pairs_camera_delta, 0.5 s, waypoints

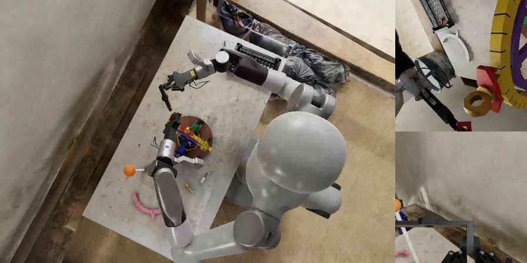R -129 -190 1132, -91 40 -5, -40 -87 30, 9. L -94 -55 1067, 10 -74 66, -59 49 64, 19. Camera 1434, 0 -13 -99

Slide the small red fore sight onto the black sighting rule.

R: position x=-1 y=+0 z=+0 rotation rx=+0.1 ry=+0.0 rz=+0.0 grip=-9 | L: position x=-5 y=-7 z=+3 rotation rx=+0.0 ry=+0.2 rz=-0.2 grip=-19
